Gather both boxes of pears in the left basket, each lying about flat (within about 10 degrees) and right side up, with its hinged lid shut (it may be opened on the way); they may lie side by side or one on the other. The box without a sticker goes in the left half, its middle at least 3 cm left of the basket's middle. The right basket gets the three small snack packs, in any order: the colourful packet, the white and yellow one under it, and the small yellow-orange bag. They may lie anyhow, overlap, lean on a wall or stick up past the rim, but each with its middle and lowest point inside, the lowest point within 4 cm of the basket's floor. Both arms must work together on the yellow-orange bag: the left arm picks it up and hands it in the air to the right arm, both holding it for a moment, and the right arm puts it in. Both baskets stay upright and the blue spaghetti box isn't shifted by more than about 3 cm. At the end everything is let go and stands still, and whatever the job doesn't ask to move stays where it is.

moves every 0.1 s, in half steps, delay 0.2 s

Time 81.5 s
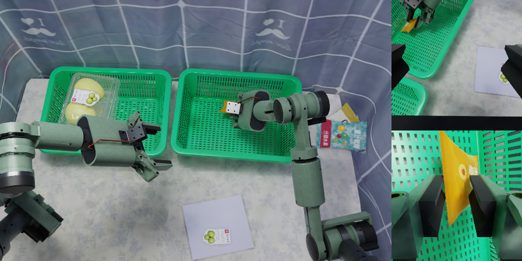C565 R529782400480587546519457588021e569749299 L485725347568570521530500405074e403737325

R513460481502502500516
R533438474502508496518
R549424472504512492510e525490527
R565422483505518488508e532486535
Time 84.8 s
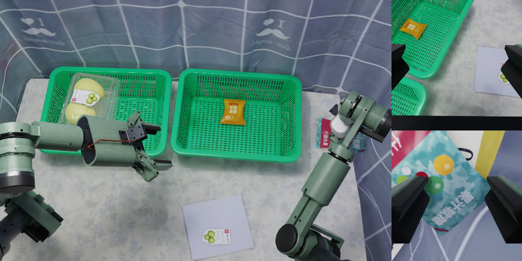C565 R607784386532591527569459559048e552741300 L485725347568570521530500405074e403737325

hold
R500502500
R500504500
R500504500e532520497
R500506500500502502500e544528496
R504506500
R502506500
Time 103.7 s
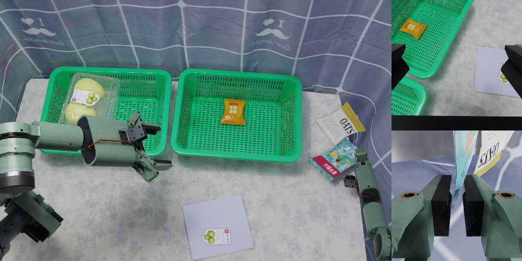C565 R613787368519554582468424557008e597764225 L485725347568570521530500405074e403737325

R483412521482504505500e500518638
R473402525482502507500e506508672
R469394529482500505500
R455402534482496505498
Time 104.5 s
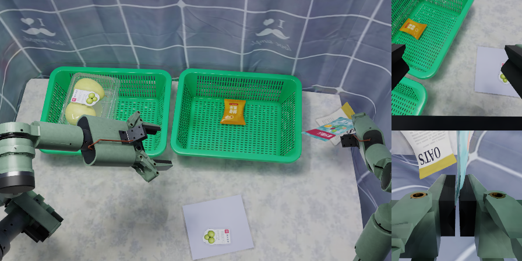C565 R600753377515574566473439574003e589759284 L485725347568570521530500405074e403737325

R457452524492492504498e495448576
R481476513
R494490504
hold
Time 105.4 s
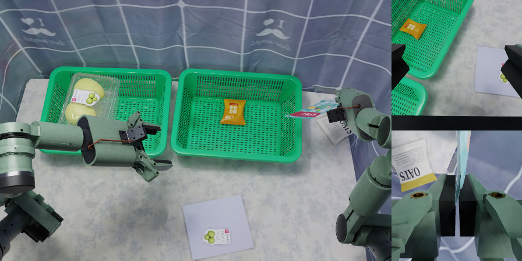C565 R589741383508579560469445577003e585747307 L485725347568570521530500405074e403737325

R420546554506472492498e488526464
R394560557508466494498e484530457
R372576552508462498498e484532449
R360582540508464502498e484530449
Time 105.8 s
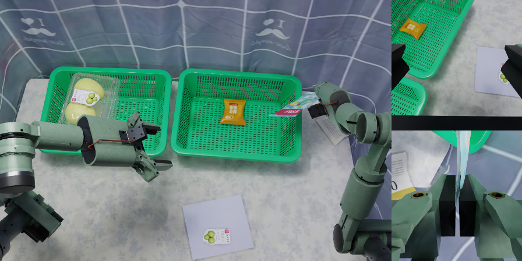C565 R576748393502576564454444569003e584750301 L485725347568570521530500405074e403737325

R355586525506466506498e484526449
R358584510504470508498e484524451
R382572499504476508498e488518458
R406556494504482508498e490514466
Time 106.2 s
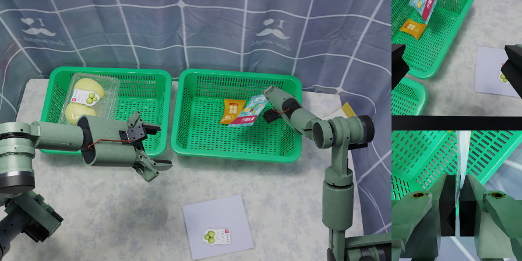C565 R547765401483572567439439551002e580756291 L485725347568570521530500405074e403737325

R446532492500490506498e493508480
R482512495e498502494
R496502498
hold
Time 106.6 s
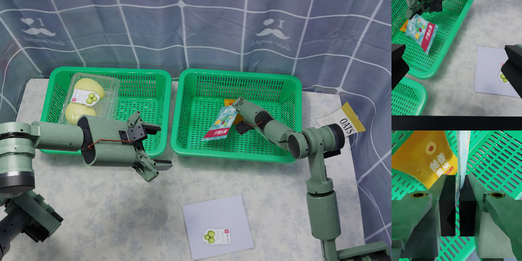C565 R530776400473571565437436543002e578759285 L485725347568570521530500405074e403737325

hold
hold
R500500502500500500520
R500500502500500500520
R500500500500500500518
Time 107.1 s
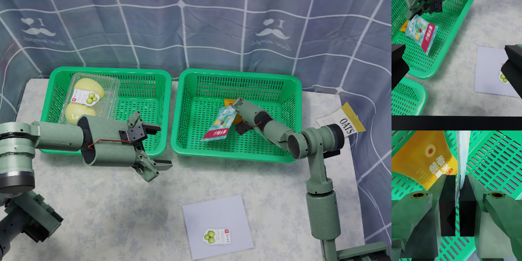C565 R530776400472571565437436543003e578759285 L485725347568570521530500405074e403737325

R500500500500500500506
hold
hold
hold
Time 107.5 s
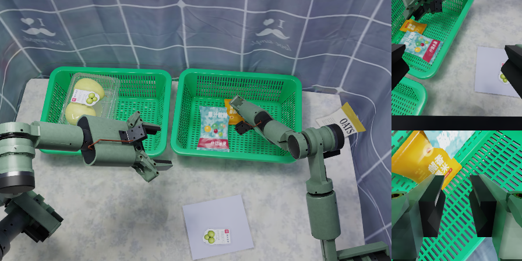C565 R530776400472570565437435543021e578759285 L485725347568570521530500405074e403737325

R507484486500502500516
R515468469500502500516
R528446457500508502520
R542428448498514504512e514500505
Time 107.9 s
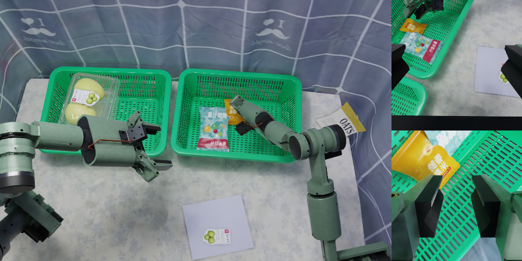C565 R530773398472570566437435543029e579759285 L485725347568570521530500405074e403737325

R552426452498520506513e513494519
R560426459496526506508
R549438472498524506506
R537454480500518504500
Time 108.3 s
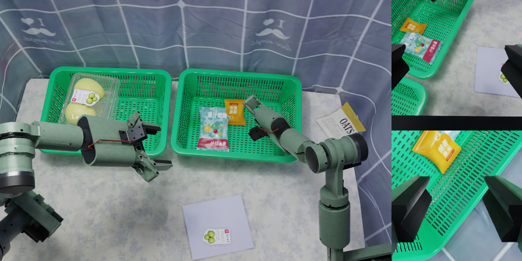C565 R540759387478571567445434551046e580759286 L485725347568570521530500405074e403737325

R518478489500508502500e509492520
R504496498e515496513
hold
hold
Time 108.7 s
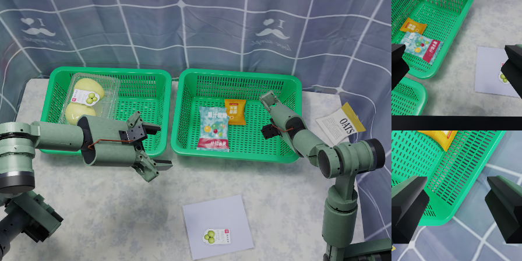C565 R547751384484570570453433557048e579757290 L485725347568570521530500405074e403737325

hold
R513496513500508502500e492496504
R550494550501526512500e478492507
R600498584501548522500e460488506
R646518596499566526500e446484506
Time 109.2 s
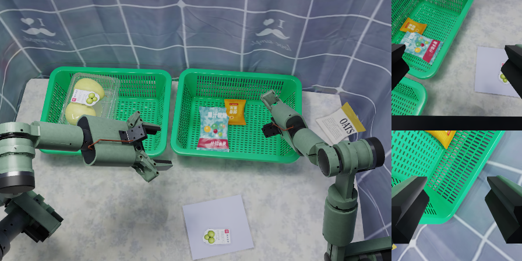C565 R549750387486570570457432560048e578756290 L485725347568570521530500405074e403737325

R672550582495572524500e440480507
R683588554491572520500e440478505
R661614519487564517500e444478501
R628626488483554513500e448478500
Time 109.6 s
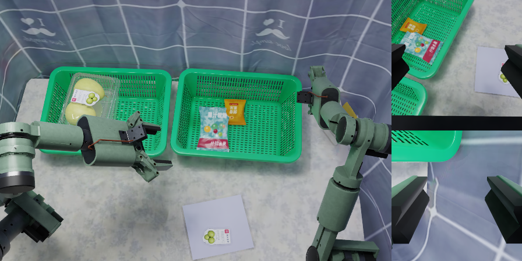C565 R582758405509571570503429571048e568753292 L485725347568570521530500405074e403737325

R587608476484538507500e462482500
R547568482490520502500e478490499
R514524493498506500500e490496498
R502504498
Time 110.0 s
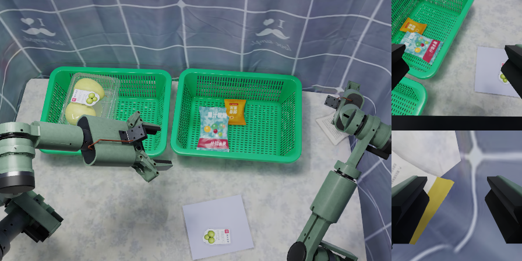C565 R606781403526579556534439571048e558749292 L485725347568570521530500405074e403737325

hold
hold
hold
R500502500
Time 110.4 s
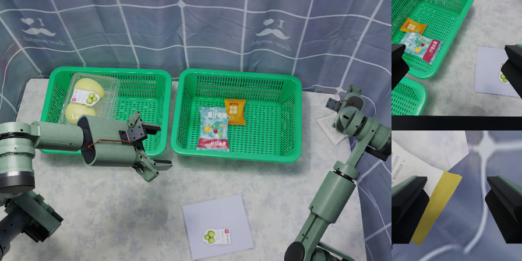C565 R607783403527579555535439571048e558749292 L485725347568570521530500405074e403737325

R502504500
R502504500498502500500e536516498
R500506500e548522498
R502504502
R502506500
R500504500e536514496
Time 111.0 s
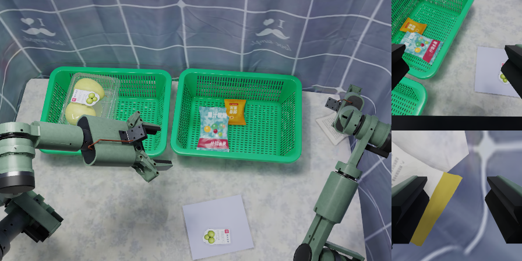C565 R607783403528579554536439571048e563751291 L485725347568570521530500405074e403737325

R500506500e546518496
R506508498
R502506498
R500504500e530510499
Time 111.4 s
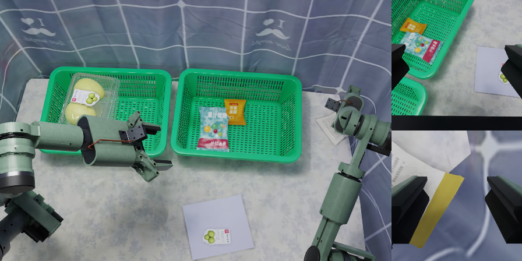C565 R607784403528579554536439571048e569753291 L485725347568570521530500405074e403737325

Re538510498
R504504500
R502506500
R500506500
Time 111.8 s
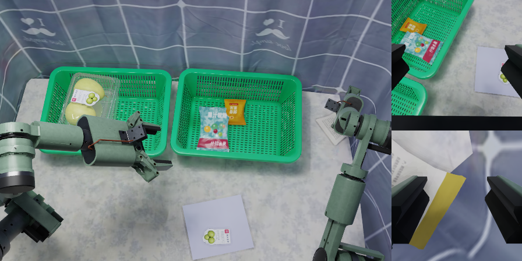C565 R607785403528579554536439571048e573755290 L485725347568570521530500405074e403737325

R500504500e528506499
Re532508499
R504504498
R500506500
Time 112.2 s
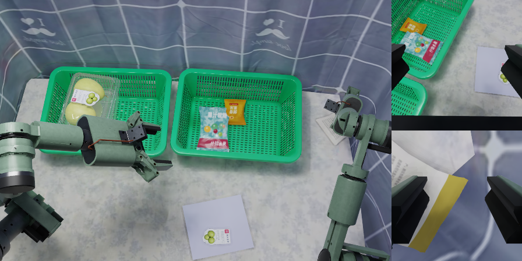C565 R607786403527579554536439571048e576756290 L485725347568570521530500405074e403737325

R500506500
R500506500e520504499
Re524504499
R502504498
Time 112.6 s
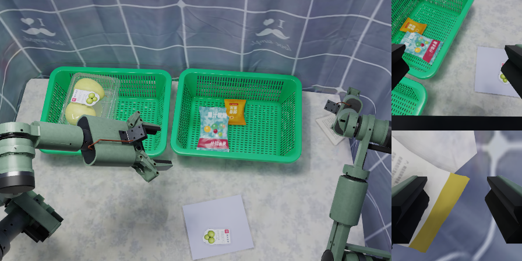C565 R607787403528579554536439571048e578756289 L485725347568570521530500405074e403737325

R500504498
R500506500
R500500500
R500500500
